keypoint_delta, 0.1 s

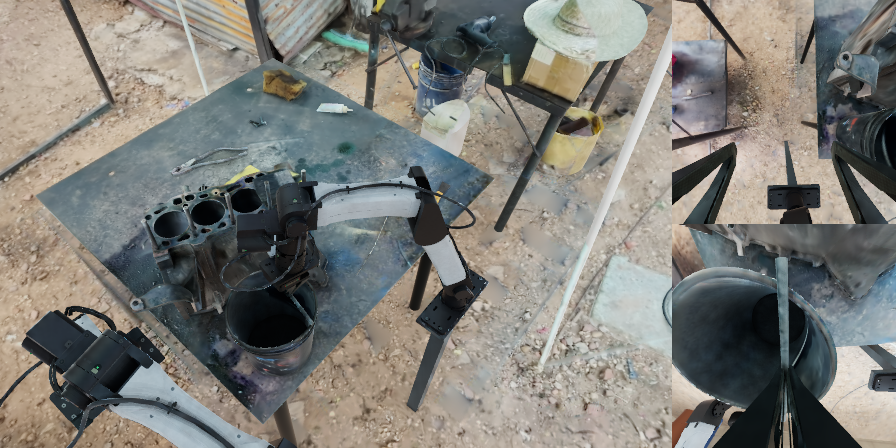R -100 857 515, -11 99 -9, 78 14 61, 6. L -355 743 285, -35 88 31, 66 0 75, 98. Camera 1052, 0 78 63, 100 0 0

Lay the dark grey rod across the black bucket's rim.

R501510501511503504501500496 L500500500
